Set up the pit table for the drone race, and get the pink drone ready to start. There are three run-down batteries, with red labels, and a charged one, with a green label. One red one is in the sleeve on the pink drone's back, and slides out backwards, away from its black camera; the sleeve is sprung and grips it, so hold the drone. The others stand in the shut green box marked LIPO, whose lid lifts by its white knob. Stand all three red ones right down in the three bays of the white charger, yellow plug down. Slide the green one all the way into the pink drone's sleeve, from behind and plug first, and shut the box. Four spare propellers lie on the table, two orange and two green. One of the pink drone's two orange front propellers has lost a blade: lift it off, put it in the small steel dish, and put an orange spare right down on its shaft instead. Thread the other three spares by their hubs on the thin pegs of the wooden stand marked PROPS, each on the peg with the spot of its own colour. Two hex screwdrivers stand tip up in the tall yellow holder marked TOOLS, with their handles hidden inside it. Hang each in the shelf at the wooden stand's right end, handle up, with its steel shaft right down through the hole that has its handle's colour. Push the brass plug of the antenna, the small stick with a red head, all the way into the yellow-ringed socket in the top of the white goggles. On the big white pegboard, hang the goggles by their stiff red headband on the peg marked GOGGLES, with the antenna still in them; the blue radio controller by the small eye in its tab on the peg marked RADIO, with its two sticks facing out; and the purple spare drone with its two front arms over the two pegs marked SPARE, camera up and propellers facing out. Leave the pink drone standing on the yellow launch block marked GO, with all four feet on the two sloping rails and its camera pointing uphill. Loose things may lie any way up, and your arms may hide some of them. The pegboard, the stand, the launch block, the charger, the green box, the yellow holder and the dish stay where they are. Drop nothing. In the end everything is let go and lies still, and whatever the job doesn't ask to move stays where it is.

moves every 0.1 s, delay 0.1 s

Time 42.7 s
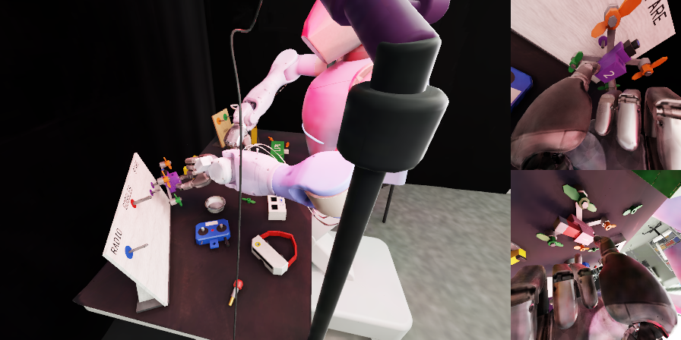C534 R485631460517594470584502555044e540546539 L433616402406523474473500596028e539572342

R501502498500501499500 L497500498501499498500e506512504
R501502499500501499500 L497500498501499497500e507516505
R501502499501501499500 L499503499502500497500
hold
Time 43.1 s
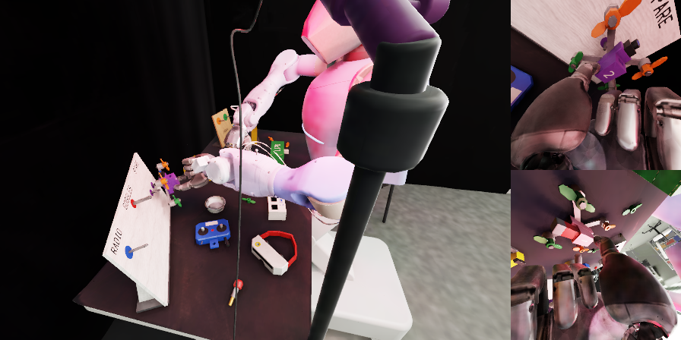C534 R486632460518594471584500554044e539546539 L432616402407527473472499596028e540574343

hold
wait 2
L498500500
L496500500
L497499500
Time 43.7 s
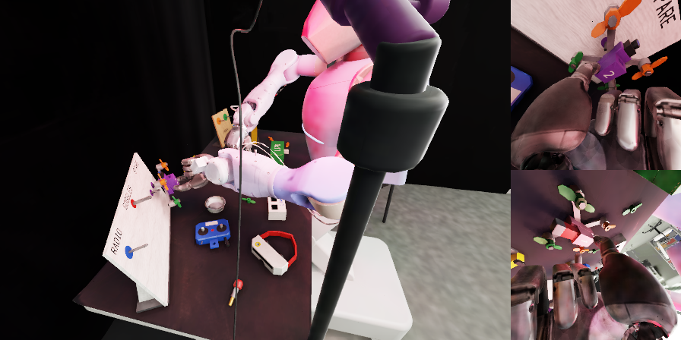C534 R486632460518594471584500554044e539546539 L431616402407527474472499596028e540576344

L498499500499500501500e505512506
L497500500e506515508
L499503501
L498501500
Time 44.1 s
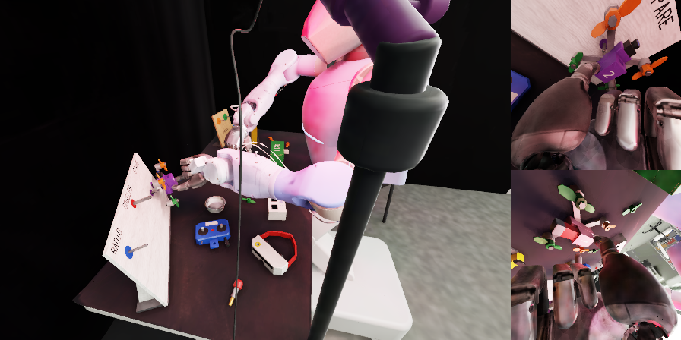C534 R486632460518594471584500554044e539546539 L430616401407526473472500596028e541579345

L498501500
L497500500e504509506
L497501499e504511507
L498503499
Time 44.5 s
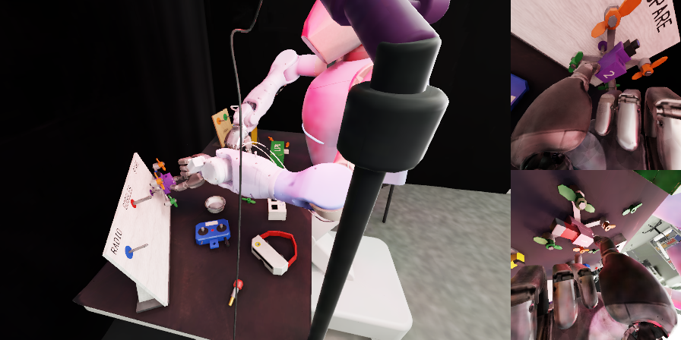C534 R486632460518594471584500554044e539546539 L429616401407526473472500596028e542580347

L497501499
L498500500
hold
hold
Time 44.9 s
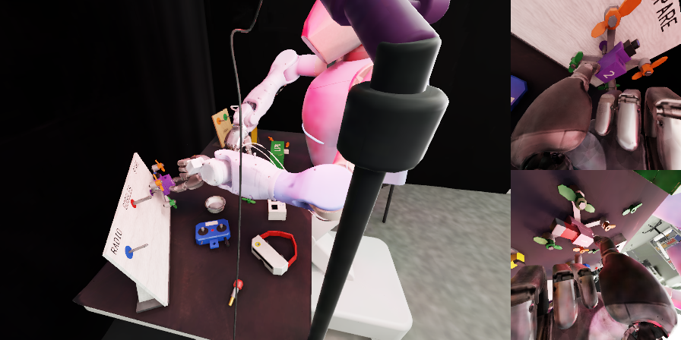C534 R486632460518594471584500554044e539546539 L428616401407526473472500596028e541581348

hold
L498501500
L497501499
L497501499
L496501499
L497500500e502508507
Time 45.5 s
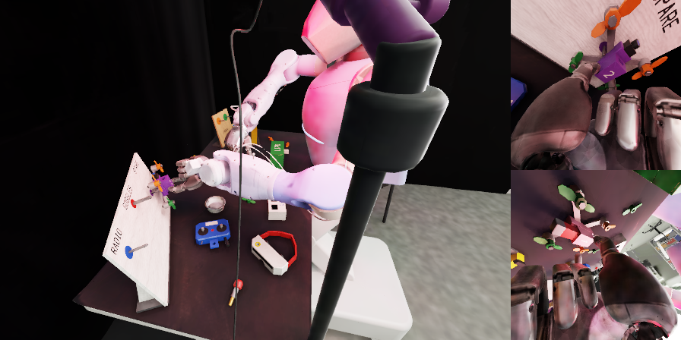C534 R486632460518594471584500554044e539546539 L427617400407526473472500596028e541582348

L497500500e503509507
L498503500
L497501499
L496501499
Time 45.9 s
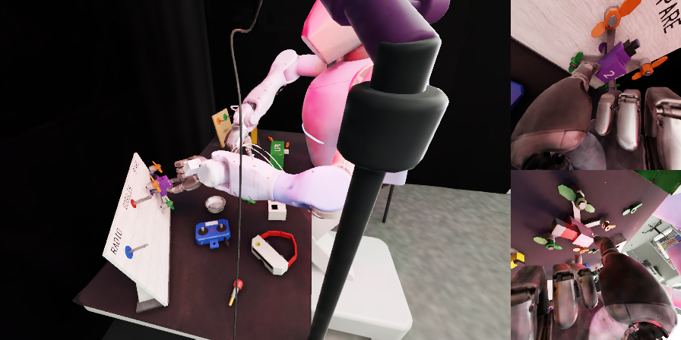C534 R486632460518594471584500554044e539546539 L425617400407526473472500596028e541584350

L496501499
L498502500
L499503500e503506505
L500504500e503507506
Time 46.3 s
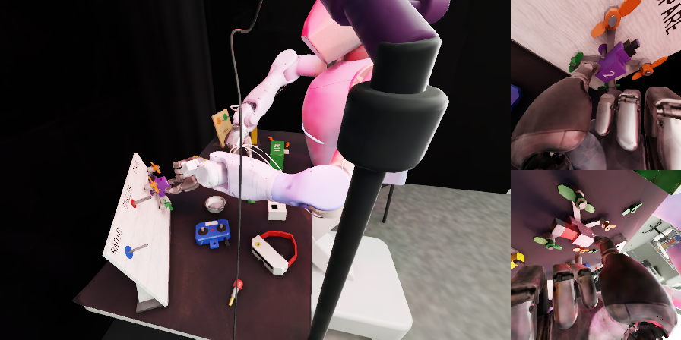C534 R486632460518594471584500554044e539546539 L424618400407525473472500596028e541584351

L501504501
hold
hold
hold
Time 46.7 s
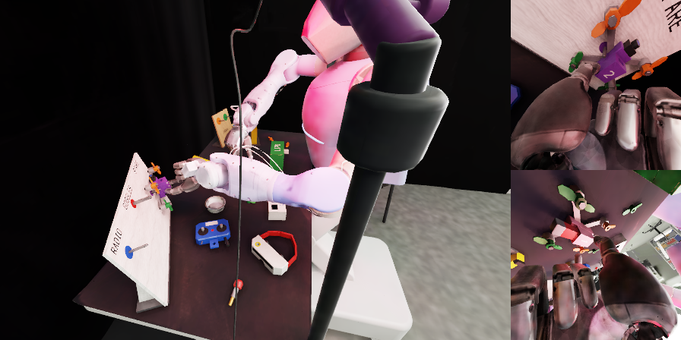C534 R486632460518594471584500554044e539546539 L425619400407526473472500596028e542585352

hold
L500500500500500500514
L500500500500500500507
L500500500500500500514
L500500500500500500512
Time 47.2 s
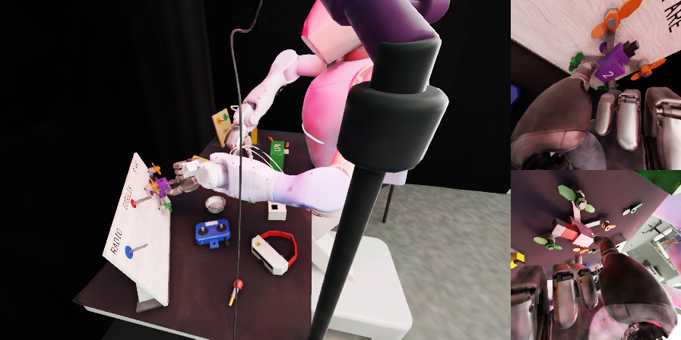C534 R486632460518594471584500554044e539546539 L425618400407526473472500596038e542585352

L500500500500500500507
hold
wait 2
R501506498
R501512496
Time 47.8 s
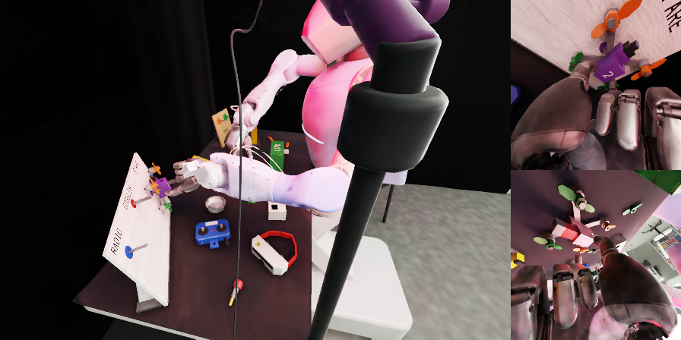C534 R486633460518594471585500553044e539547538 L425618400407526473472500596042e542585352

R500509496
R500508497
R500511497
R501512497
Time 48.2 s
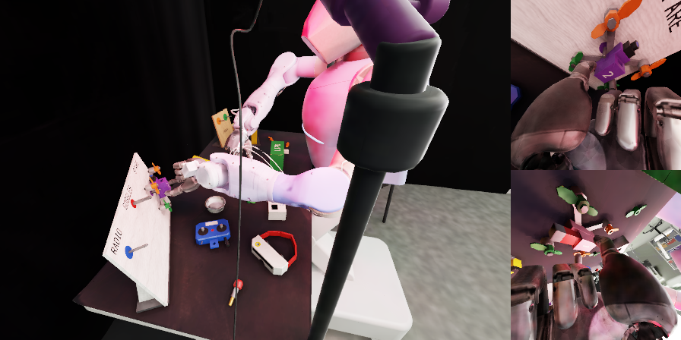C534 R486637458519594471585500553044e538549536 L425618400407526473472500596042e542585352

R501510497
R501507498
R500504499
R500502500499499500488
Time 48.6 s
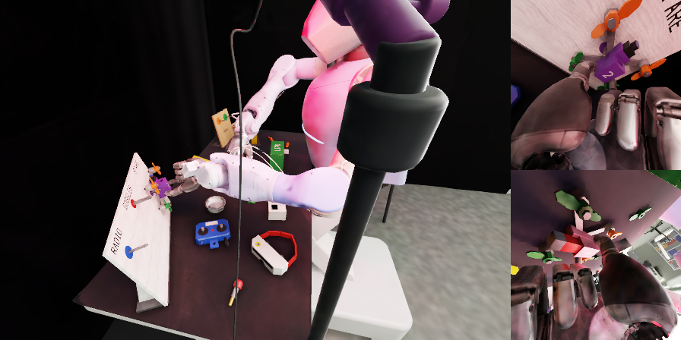C534 R487640458519594471584500554042e537551535 L425618400407526473472500596042e542585352

R500500500499499500488
R500500499500500500495
R500500499
hold
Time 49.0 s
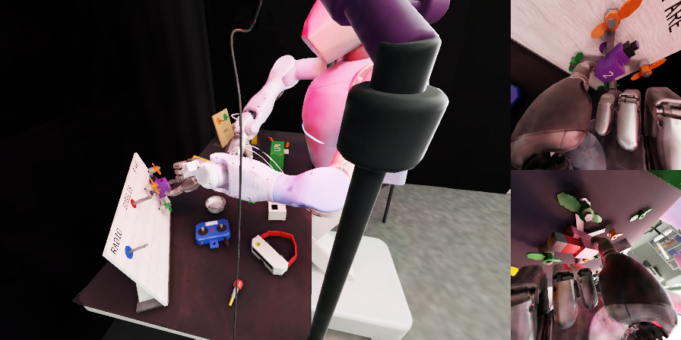C534 R487641457519594471584500554034e537551535 L425618400407526473472500596042e542585352

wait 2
R500500500500500500486
R500500500500500500486
R500500500500500500495
R500500500500500500495
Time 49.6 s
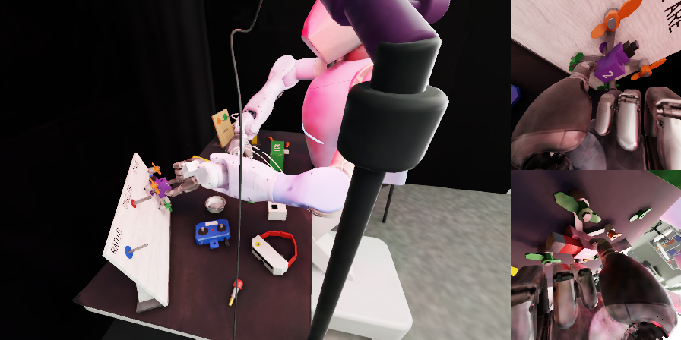C534 R487641457519594471584500554028e538551535 L425618400407526473472500596042e542585352

R500500500500500500495
R500490500500500500505
R499480500
R498476500
R500476500
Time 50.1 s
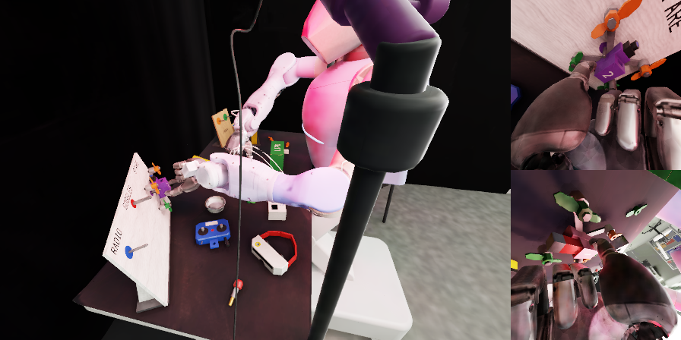C534 R487633457519594471584500554028e538548537 L425618400407526473472500596042e542585352

R500486501
R499497501
hold
hold
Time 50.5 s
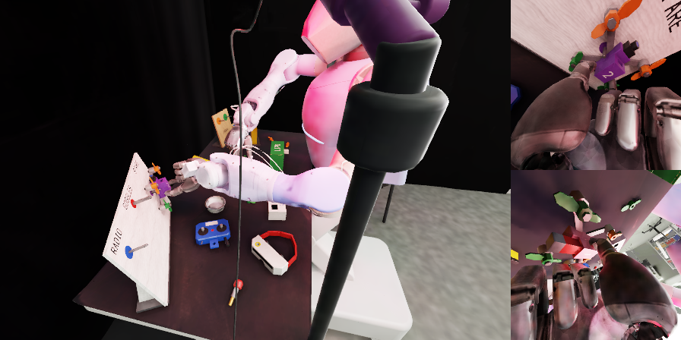C534 R486631458519594471584500554028e539546538 L425618400407526473472500596042e542585352

hold
L506499501
R501500500500502500500 L511497503
R500500501 L513497503
R499500501500503500500 L513497503
L511498502
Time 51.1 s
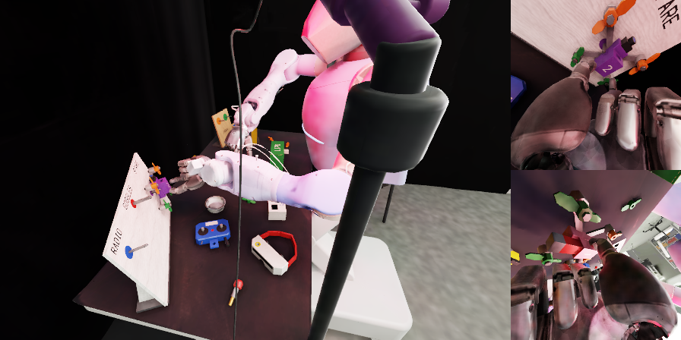C534 R486631458518594471586500552028e539546539 L430617402407525473473500596042e545585349

R500500501500503500500 L511498500495502502500
R500500502500504500500 L513497498490503505500
R500500502500504500500 L512497497490503505500
R500500501500505500500 L509498495489504507500
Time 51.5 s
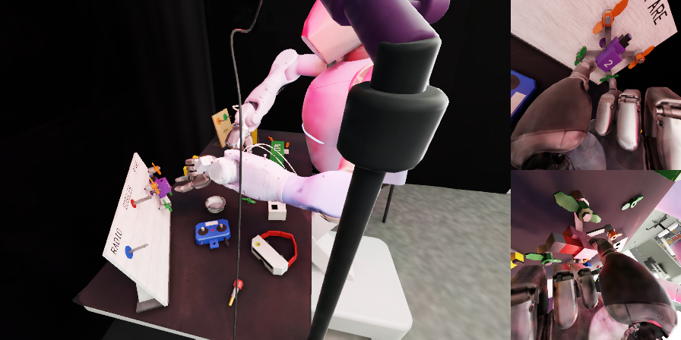C534 R487631459517594470588499548028e540546540 L434615402405517475476509597042e547584346

R499500501499506500500 L508498493486505509500
R499500502499506500500 L508498493484505508500
R499500502500506501500 L507498493484505508500
R499500502500506501500 L506498492485505509500
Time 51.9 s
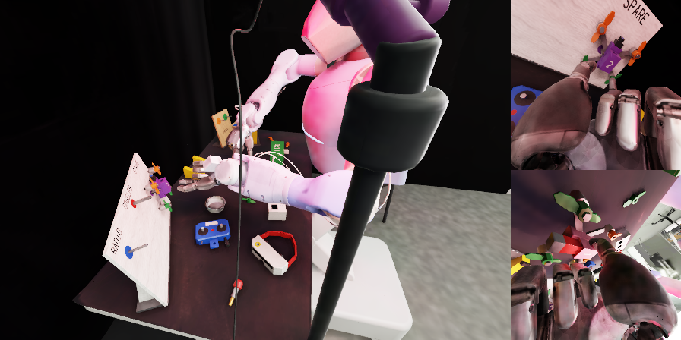C534 R486631459514594468592500540028e541546541 L438614398402497481481530593042e550581341

R500500502500506500500 L506498492485505509500
R500500502500506500500 L507498493485505509500
R499500502499506500500 L507498493485505509500
R499500502499506500500 L506498493485505509500
